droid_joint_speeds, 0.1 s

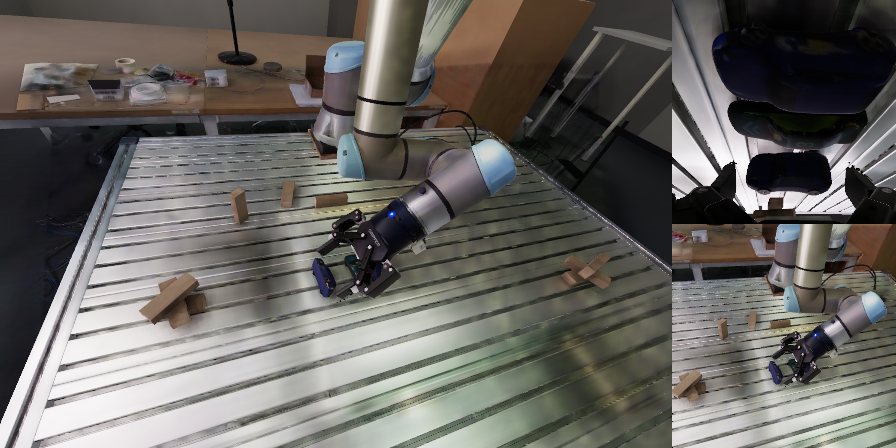R joints 78 -56 132 -185 -138 67, 453 -162 24, 5 -77 -64, 100 7 0, 88. Camera 688 -270 415, -64 29 -72, 29 95 12

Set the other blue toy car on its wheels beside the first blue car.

[-0.04, 0.07, -0.01, -0.10, 0.01, -0.06, 0.00]
